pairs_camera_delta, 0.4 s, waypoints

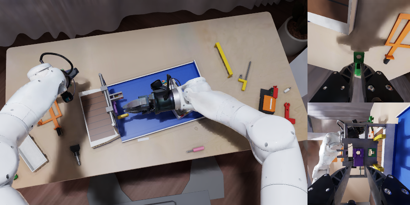R -88 26 895, -98 18 -5, 1 32 95, 38. L -350 -90 1007, -14 -12 98, -85 52 -6, 9. Camera 999, 0 -32 -95

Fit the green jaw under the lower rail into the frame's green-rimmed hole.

R: position x=+0 y=+0 z=+0 rotation rx=+0.0 ry=+0.0 rz=-0.1 grip=-1 | L: position x=+25 y=+11 z=-40 rotation rx=-9.0 ry=+16.4 rz=-17.1 grip=-9
